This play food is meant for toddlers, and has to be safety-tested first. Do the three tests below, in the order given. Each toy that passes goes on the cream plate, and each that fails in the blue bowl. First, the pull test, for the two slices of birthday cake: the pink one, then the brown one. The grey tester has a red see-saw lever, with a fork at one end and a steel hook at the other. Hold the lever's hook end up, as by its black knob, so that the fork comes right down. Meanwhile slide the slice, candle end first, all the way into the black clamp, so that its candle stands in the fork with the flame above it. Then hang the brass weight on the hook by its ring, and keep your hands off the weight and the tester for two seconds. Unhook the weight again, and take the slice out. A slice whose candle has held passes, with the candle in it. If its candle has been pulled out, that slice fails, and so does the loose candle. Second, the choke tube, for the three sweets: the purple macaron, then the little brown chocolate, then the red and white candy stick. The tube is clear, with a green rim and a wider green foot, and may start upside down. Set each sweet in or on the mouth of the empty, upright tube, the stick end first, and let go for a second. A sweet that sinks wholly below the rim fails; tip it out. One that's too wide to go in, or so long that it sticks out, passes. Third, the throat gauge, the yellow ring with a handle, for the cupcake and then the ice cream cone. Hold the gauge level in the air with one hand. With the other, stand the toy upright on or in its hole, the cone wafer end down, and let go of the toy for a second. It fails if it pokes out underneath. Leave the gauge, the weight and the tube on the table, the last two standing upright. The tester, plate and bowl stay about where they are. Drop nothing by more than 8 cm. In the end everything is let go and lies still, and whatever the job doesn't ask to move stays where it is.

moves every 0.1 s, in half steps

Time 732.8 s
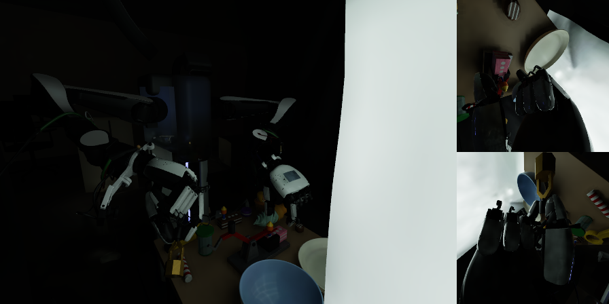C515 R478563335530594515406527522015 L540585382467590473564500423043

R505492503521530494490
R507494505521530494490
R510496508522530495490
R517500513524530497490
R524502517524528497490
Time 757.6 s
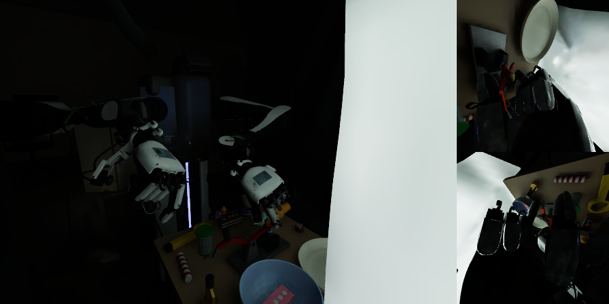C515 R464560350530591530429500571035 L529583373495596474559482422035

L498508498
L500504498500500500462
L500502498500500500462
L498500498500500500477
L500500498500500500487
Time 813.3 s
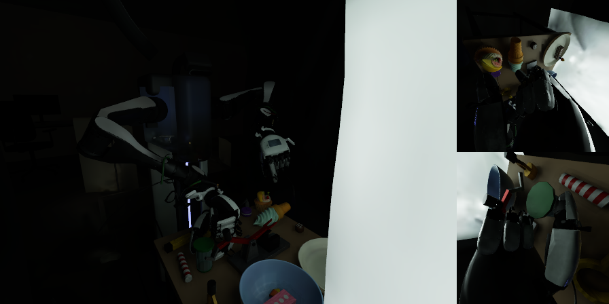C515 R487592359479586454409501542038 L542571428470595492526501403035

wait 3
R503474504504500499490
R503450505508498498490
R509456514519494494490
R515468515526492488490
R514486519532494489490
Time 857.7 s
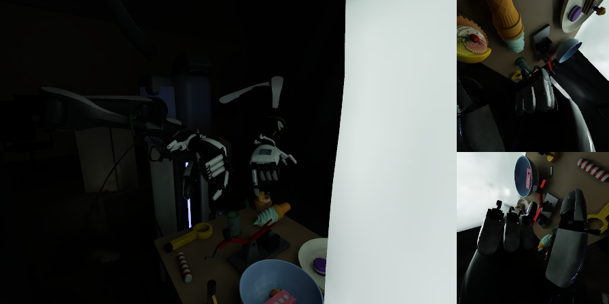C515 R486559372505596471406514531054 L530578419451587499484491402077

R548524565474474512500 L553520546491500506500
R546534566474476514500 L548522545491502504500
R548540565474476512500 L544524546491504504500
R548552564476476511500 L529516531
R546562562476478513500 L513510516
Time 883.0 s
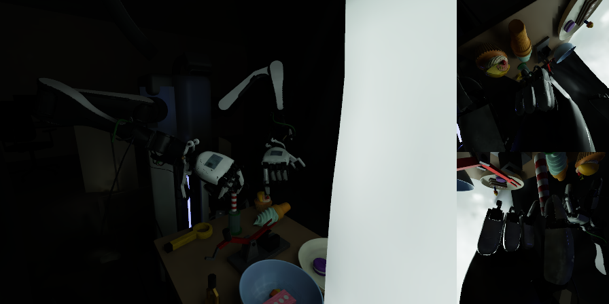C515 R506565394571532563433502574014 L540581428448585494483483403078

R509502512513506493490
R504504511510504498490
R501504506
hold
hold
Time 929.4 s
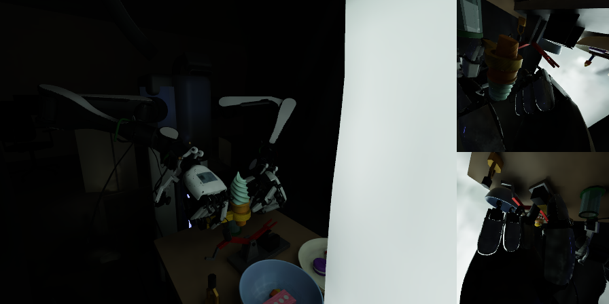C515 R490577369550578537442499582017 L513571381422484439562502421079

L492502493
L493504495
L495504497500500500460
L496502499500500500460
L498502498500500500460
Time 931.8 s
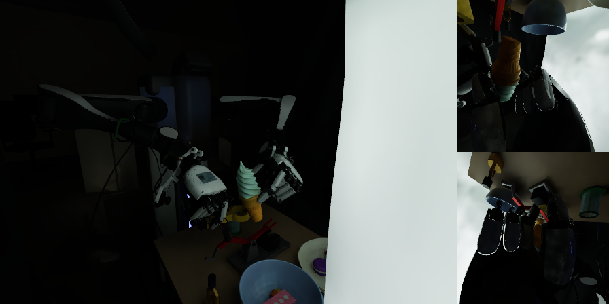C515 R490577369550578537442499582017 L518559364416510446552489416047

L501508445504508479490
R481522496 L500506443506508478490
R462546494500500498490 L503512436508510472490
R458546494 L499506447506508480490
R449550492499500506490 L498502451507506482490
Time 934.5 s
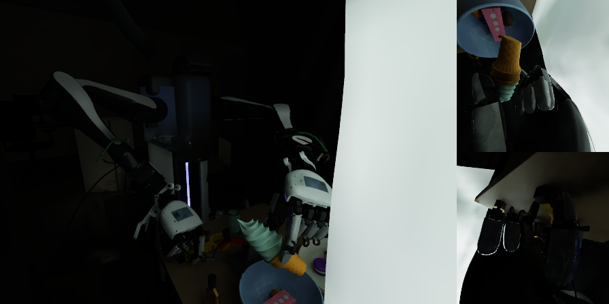C515 R476600366552577536442502581033 L525567328426562474516478404047

R500500502502500500505 L509530447477514497490
R500500502502500500505 L497536468488502500490
R500500502500500500505 L487540488
L483526497
L489522498
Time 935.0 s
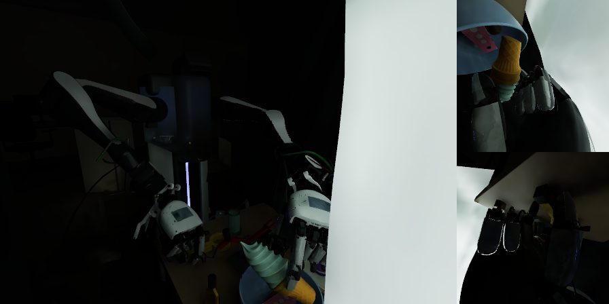C515 R476600366553577536442502581034 L526574323426561471513471405047

L498518498
L500520500
L498520500
L496522501
L496520501
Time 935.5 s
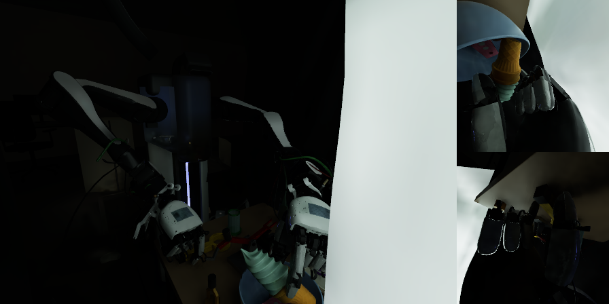C515 R476600366553577536442502581035 L526577322426561471513470405047

L498518500
L498512500500502498521
L498506500500502498521
L498502500500500500518
L498500500500500500511
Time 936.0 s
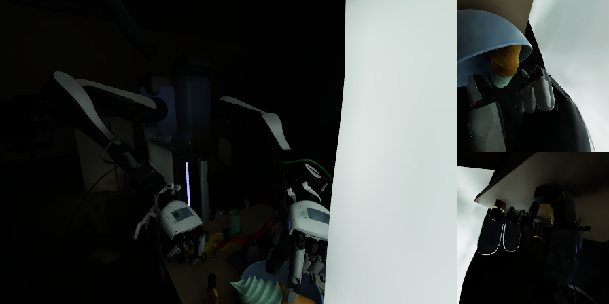C515 R476600366553577536442502581035 L526580323426561471513470405056

L500502500500500500508
L500502502500500500506
L500502502500500500505
hold
hold
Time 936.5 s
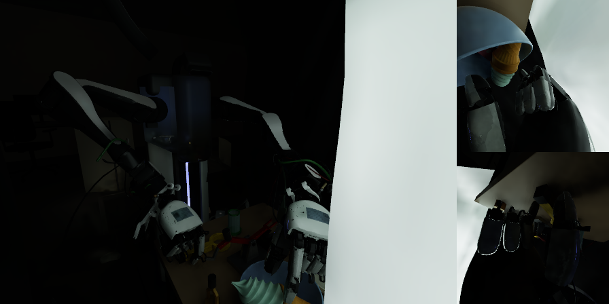C515 R476600366553577536442502581035 L525580323426561471512470405059

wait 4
R495480495 L504470501
R488460490 L509442504
R483442485 L513418503
R481432479 L525410503
R484444483 L525446503
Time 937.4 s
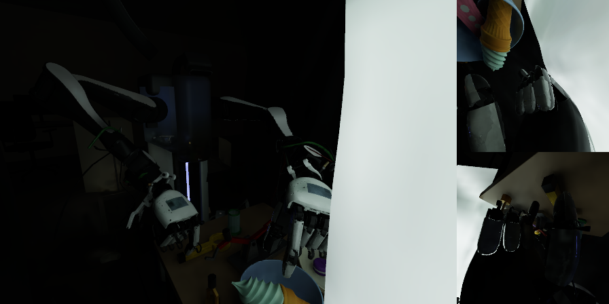C515 R472591364551578537441501581035 L525566323425560472511470405059

R489462488 L518478500
R492476491 L509500502
R495480495 L504504501
R495482495
R495482495
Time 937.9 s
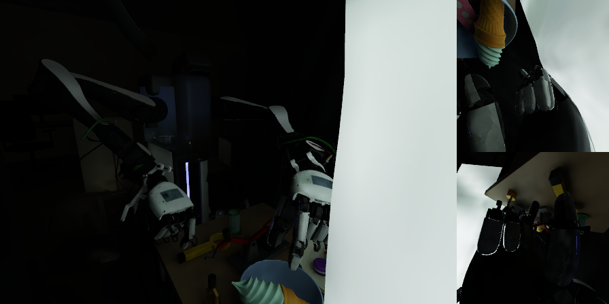C515 R471586363552578536442501581035 L526564323426560472512470405059

R495484495
R499488496
R500494498
hold
hold
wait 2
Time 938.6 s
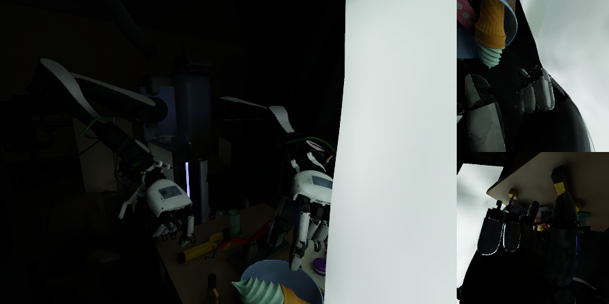C515 R470584363552578536442501581035 L527565323426560471512470405059

hold
hold
hold
hold
hold
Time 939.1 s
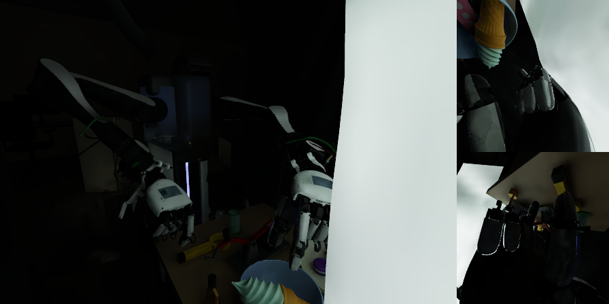C515 R470584363552577536442501581035 L527565323426560471512470405059

hold
hold
hold
hold
hold
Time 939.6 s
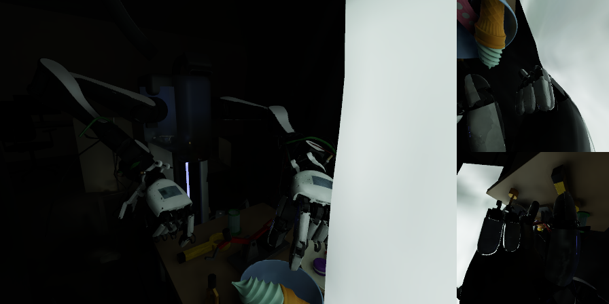C515 R470584363552577536442501581035 L527565323426560471512470405059

done
